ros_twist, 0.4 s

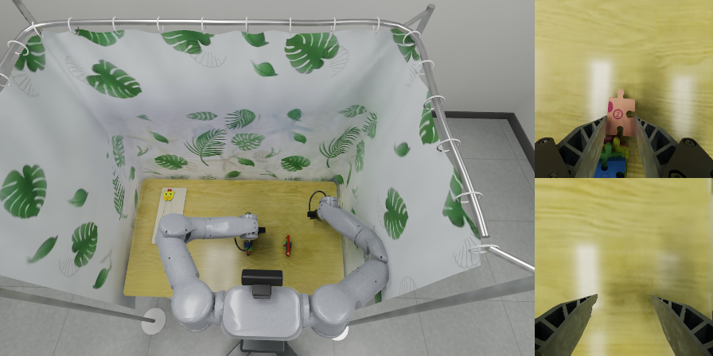R 473 -268 48, 22 -1 -97, -1 -100 0, 55. L 382 74 40, 23 3 -97, 8 -100 -1, 27. Camera -84 -14 1407, 50 1 -87, 3 -100 0

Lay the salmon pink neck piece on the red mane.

right_twist: {linear: {x: 0.000, y: 0.000, z: 0.000}, angular: {x: 0.00, y: 0.00, z: 0.00}}
right_gripper: {position: 0.055}
left_twist: {linear: {x: -0.042, y: -0.112, z: 0.030}, angular: {x: -0.01, y: -0.01, z: -0.03}}
left_gripper: {position: 0.020}
